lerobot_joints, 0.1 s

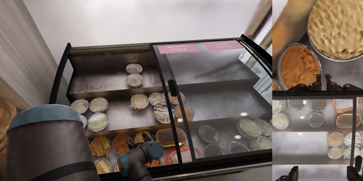R joints 44 -126 111 -95 -71 -42, 373 -471 616, 47 -1 -88, 1 100 -1, 87. L joints 22 -48 116 -147 -65 -204, 414 47 65, 32 32 -89, -63 -63 -45, 10. Camera 135 52 923, 67 -8 -74, -12 -99 0
{"right_j1.pos": 44.1, "right_j2.pos": -126.2, "right_j3.pos": 110.8, "right_j4.pos": -95.5, "right_j5.pos": -70.9, "right_j6.pos": -41.8, "right_grip.pos": 99, "left_j1.pos": 22.5, "left_j2.pos": -48.2, "left_j3.pos": 116.0, "left_j4.pos": -147.1, "left_j5.pos": -65.4, "left_j6.pos": -204.4, "left_grip.pos": 12}

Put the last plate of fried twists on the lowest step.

{"right_j1.pos": 44.1, "right_j2.pos": -126.2, "right_j3.pos": 110.8, "right_j4.pos": -95.5, "right_j5.pos": -70.9, "right_j6.pos": -41.8, "right_grip.pos": 100, "left_j1.pos": 22.0, "left_j2.pos": -49.5, "left_j3.pos": 116.2, "left_j4.pos": -145.8, "left_j5.pos": -65.6, "left_j6.pos": -205.0, "left_grip.pos": 13}
